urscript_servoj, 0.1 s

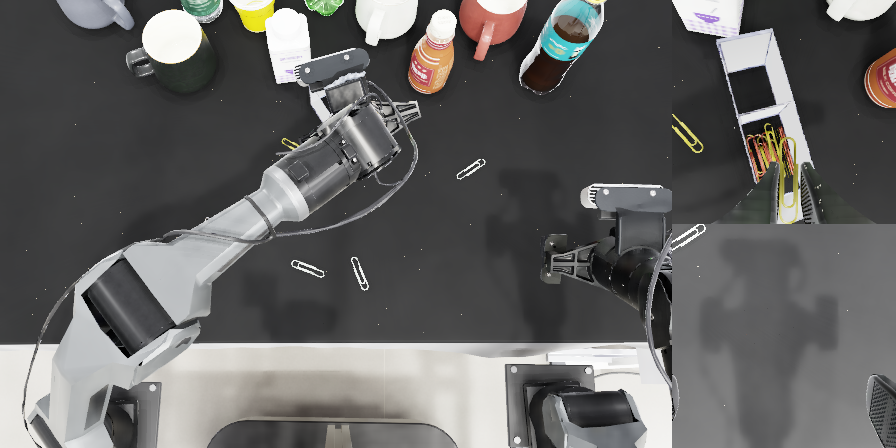R joints 1 52 -42 -3 62 4, 197 -312 151, 41 -2 -91, -3 -100 1, 98. L joints -54 120 -110 23 65 -74, 376 -44 125, 46 -5 -89, 21 -96 17, 9. Camera 54 -5 893, 24 -1 -97, -3 -100 0
servoj([0.0135, 0.9096, -0.7297, -0.0587, 1.0794, 0.0768]) # right
rq_move(2) # right
servoj([-0.9397, 2.0981, -1.9215, 0.4057, 1.1267, -1.2864]) # left
rq_move(231) # left

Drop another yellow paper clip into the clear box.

rq_move(1) # right
servoj([-0.9399, 2.1273, -1.9138, 0.4316, 1.1038, -1.3503]) # left
rq_move(243) # left
